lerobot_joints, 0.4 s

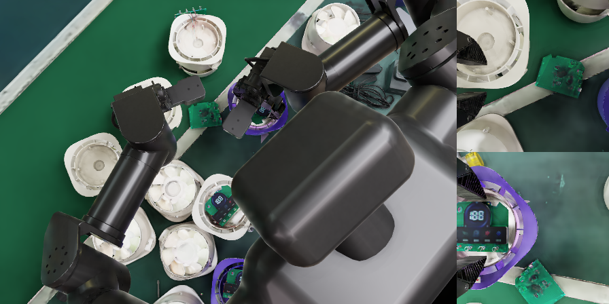R joints -25 -49 78 -127 43 66 71, 243 -177 98, 0 0 -100, 99 17 0, 73. L joints -50 20 -86 -91 -31 47 -74, 387 26 102, 0 0 -100, -91 42 0, 35. Camera 107 85 1187, 10 -12 -99, -75 -66 0
{"right_j1.pos": -25.0, "right_j2.pos": -49.1, "right_j3.pos": 77.6, "right_j4.pos": -127.0, "right_j5.pos": 42.8, "right_j6.pos": 66.2, "right_j7.pos": 70.6, "right_grip.pos": 70, "left_j1.pos": -50.2, "left_j2.pos": 20.1, "left_j3.pos": -86.5, "left_j4.pos": -90.9, "left_j5.pos": -31.0, "left_j6.pos": 47.5, "left_j7.pos": -74.1, "left_grip.pos": 33}

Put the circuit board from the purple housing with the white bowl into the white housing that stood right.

{"right_j1.pos": -25.0, "right_j2.pos": -49.2, "right_j3.pos": 77.5, "right_j4.pos": -127.1, "right_j5.pos": 42.8, "right_j6.pos": 66.1, "right_j7.pos": 70.7, "right_grip.pos": 31, "left_j1.pos": -50.2, "left_j2.pos": 20.1, "left_j3.pos": -86.5, "left_j4.pos": -90.9, "left_j5.pos": -31.0, "left_j6.pos": 47.5, "left_j7.pos": -74.1, "left_grip.pos": 34}
